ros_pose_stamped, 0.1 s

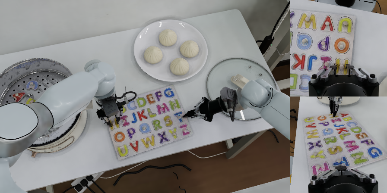R 463 -220 14, 18 69 -70, 97 -24 1, 0. L 507 50 19, -13 -1 -99, -18 98 1, 22. Camera 118 33 1071, 40 -11 -91, -26 -96 0
right_pose: {position: {x: 0.4625, y: -0.2202, z: 0.0142}, orientation: {x: -0.725, y: -0.568, z: -0.308, w: 0.237}}
right_gripper: {position: 0.0000}
left_pose: {position: {x: 0.5067, y: 0.0499, z: 0.0186}, orientation: {x: 0.091, y: -0.994, z: -0.001, w: 0.065}}
left_gripper: {position: 0.0217}

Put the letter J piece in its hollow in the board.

right_pose: {position: {x: 0.4603, y: -0.2213, z: 0.0112}, orientation: {x: -0.727, y: -0.568, z: -0.305, w: 0.236}}
left_pose: {position: {x: 0.5067, y: 0.0499, z: 0.0186}, orientation: {x: 0.091, y: -0.994, z: -0.001, w: 0.064}}
left_gripper: {position: 0.0247}
